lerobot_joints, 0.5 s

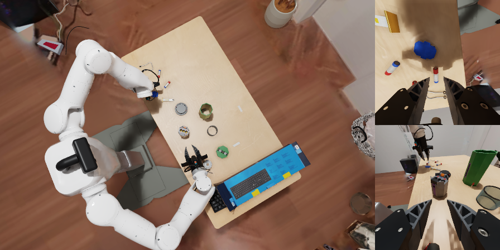R joints -24 -34 -12 -77 56 -15 49, 423 -119 69, 7 86 -51, 100 -9 0, 36. L joints -28 -61 79 -107 -41 31 -25, 361 332 42, 9 33 -94, -97 26 0, 29. Camera 388 -162 1407, 6 12 -99, 90 -43 0
{"right_j1.pos": -23.6, "right_j2.pos": -34.1, "right_j3.pos": -11.9, "right_j4.pos": -76.9, "right_j5.pos": 55.9, "right_j6.pos": -15.3, "right_j7.pos": 48.7, "right_grip.pos": 43, "left_j1.pos": -28.5, "left_j2.pos": -60.7, "left_j3.pos": 78.7, "left_j4.pos": -107.5, "left_j5.pos": -41.0, "left_j6.pos": 30.8, "left_j7.pos": -25.0, "left_grip.pos": 35}

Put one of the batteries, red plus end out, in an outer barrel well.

{"right_j1.pos": -23.6, "right_j2.pos": -34.1, "right_j3.pos": -11.9, "right_j4.pos": -76.9, "right_j5.pos": 55.9, "right_j6.pos": -15.3, "right_j7.pos": 48.7, "right_grip.pos": 42, "left_j1.pos": -24.2, "left_j2.pos": -60.9, "left_j3.pos": 77.5, "left_j4.pos": -104.7, "left_j5.pos": -41.8, "left_j6.pos": 31.4, "left_j7.pos": -23.6, "left_grip.pos": 35}
